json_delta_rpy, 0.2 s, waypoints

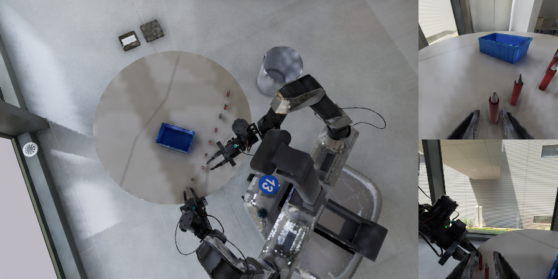R 345 91 587, 41 89 -20, 91 -42 0, 21. L 373 226 463, 67 -45 -59, -57 -82 -1, 26. Camera 313 165 1508, 9 -16 -98, -86 -51 0

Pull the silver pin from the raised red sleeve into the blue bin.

{"right": {"position": {"x": 5.0, "y": 11.0, "z": -9.4}, "rotation": {"roll": -0.6, "pitch": 0.2, "yaw": 0.4}, "grip": 0.22}, "left": {"position": {"x": 6.2, "y": -9.0, "z": -16.3}, "rotation": {"roll": -0.5, "pitch": 1.0, "yaw": -0.3}, "grip": 0.28}}
